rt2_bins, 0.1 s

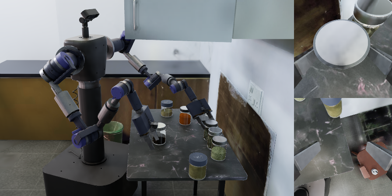R 585 -476 183, 42 4 -91, 9 -100 0, 90. L 778 12 92, 62 -37 -69, -51 -86 0, 90. Camera 989 -1673 873, -33 88 -34, 94 35 0

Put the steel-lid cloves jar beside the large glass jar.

0 128 128 128 128 128 128 2 117 132 143 128 128 127 0
